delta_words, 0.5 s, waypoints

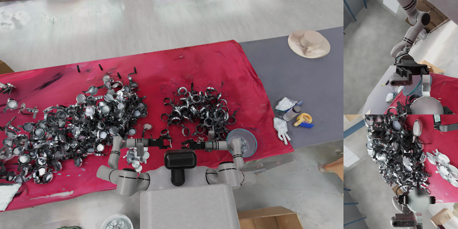R 64 1186 412, -100 7 2, 4 82 -57, 30. L -30 1208 444, 99 12 6, -6 80 -60, 55. Camera 1421, -1 88 47, 100 1 0

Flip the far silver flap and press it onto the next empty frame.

R left 26 up 3 near 8 tipleft 7 close 1 L right 0 close 15
